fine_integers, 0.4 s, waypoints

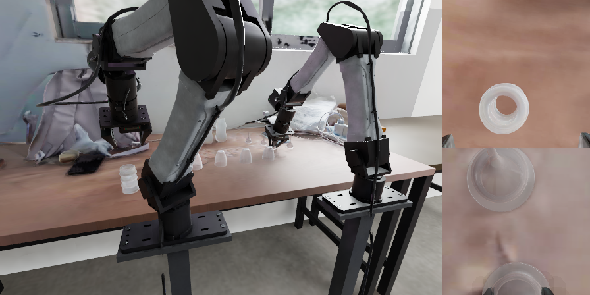R 419 -194 17, 42 3 -91, 9 -100 0, 22. L 206 331 146, 46 11 -88, 21 -98 -1, 61. Camera -369 230 324, 91 -23 -34, -24 -97 0
41936,-19356,1736,-30482,-1339,-6785,2246,20604,33065,14564,-29742,-3146,-7452,6133

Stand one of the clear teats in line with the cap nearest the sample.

40685,-17889,7649,-30205,-2043,-7158,1186,21369,34383,7176,-28775,-7198,-6517,6190
